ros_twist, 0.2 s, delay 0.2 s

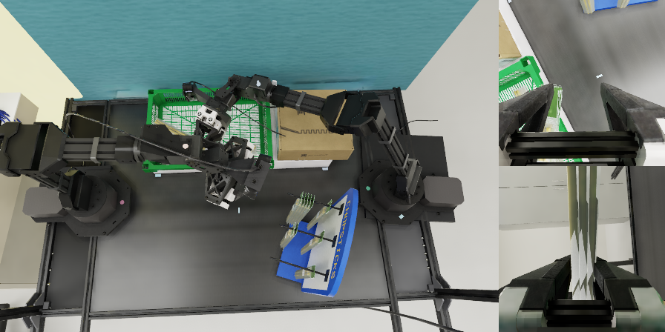R 75 119 231, -85 52 -13, 10 -8 -99, 15. L -29 1 270, -8 -43 -90, -90 43 -12, 47. Camera -251 1 1032, 33 -1 -95, -4 -100 0

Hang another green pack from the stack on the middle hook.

right_twist: {linear: {x: 0.000, y: 0.000, z: 0.000}, angular: {x: 0.00, y: 0.00, z: 0.00}}
right_gripper: {position: 0.012}
left_twist: {linear: {x: 0.096, y: 0.056, z: 0.011}, angular: {x: 0.63, y: -0.16, z: -0.12}}
left_gripper: {position: 0.048}
